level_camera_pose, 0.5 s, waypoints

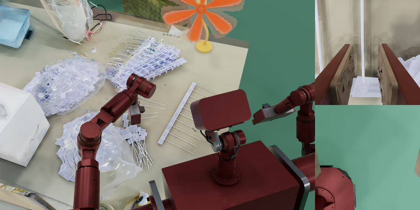R 473 1101 640, -10 97 24, 96 3 27, 74. L -116 1138 667, -7 100 -1, 24 0 -97, 16. Camera 1161, 0 84 55, 100 0 0
R618775410490597524596503527074 L471784417493600499524500403016

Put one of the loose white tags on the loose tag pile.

L471787417493600499524500403002
